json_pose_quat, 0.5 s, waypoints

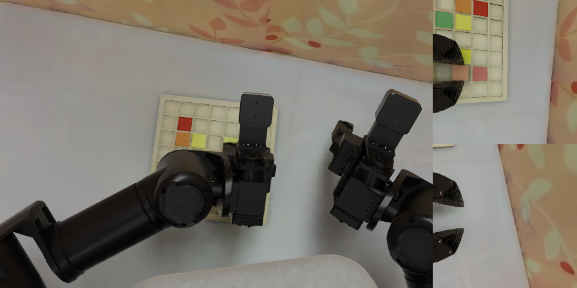R 401 -191 67, 52 -16 -84, -31 -95 -1, 33. L 355 0 20, 42 1 -91, 2 -100 0, 23. Camera 169 27 1013, 18 3 -98, 14 -99 0
{"right": {"position": [0.401, -0.191, 0.067], "rotation": [0.041, 0.947, -0.150, 0.281], "gripper": 0.033}, "left": {"position": [0.355, 0.000, 0.020], "rotation": [0.005, -0.977, -0.011, -0.213], "gripper": 0.023}}

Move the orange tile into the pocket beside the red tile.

{"right": {"rotation": [0.041, 0.947, -0.151, 0.281], "gripper": 0.034}, "left": {"position": [0.358, -0.001, 0.021], "rotation": [0.002, -0.976, -0.013, -0.216], "gripper": 0.021}}
